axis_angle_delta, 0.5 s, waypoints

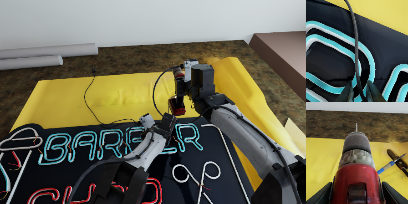R 603 -124 268, 92 9 -38, 10 -99 0, 51. L 497 41 27, 58 32 -75, 47 -88 -1, 16. Camera 115 49 706, 65 -7 -76, -10 -99 0

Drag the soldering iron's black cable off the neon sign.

right position: 0.6 0.0 2.1; rotation: 0.17 -0.98 0.10 5.2; gripper: 1.0
left position: 0.1 -0.1 0.0; rotation: -0.08 0.36 0.93 0.6; gripper: 0.0
